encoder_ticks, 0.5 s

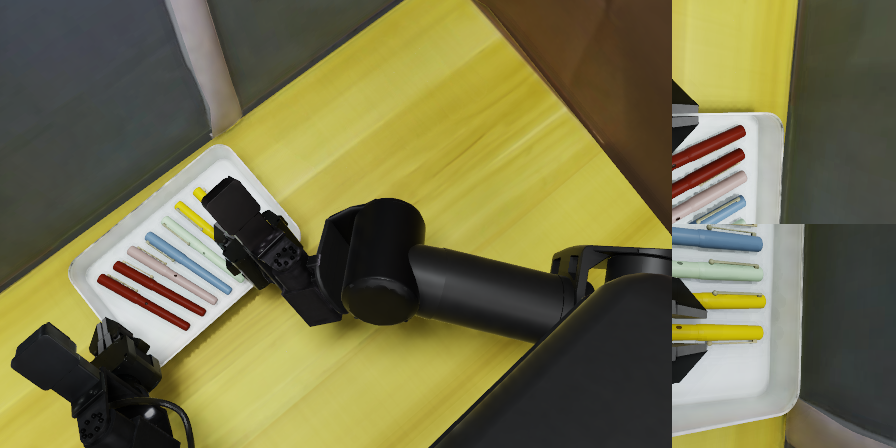R joints 0 -3 37 -100 -31 40 -43, 402 28 22, 70 11 -71, 11 -99 -4, 20. L joints 19 22 -2 -124 43 50 26, 382 230 53, 69 -6 -73, 3 -99 11, 2. Camera 169 37 857, 17 -14 -98, -63 -77 0
2044,2013,2474,913,1691,2500,1558,20,2267,2300,2027,632,2537,2621,2341,2

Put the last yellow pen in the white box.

2038,2005,2475,886,1669,2524,1535,19,2267,2300,2027,632,2537,2621,2341,0
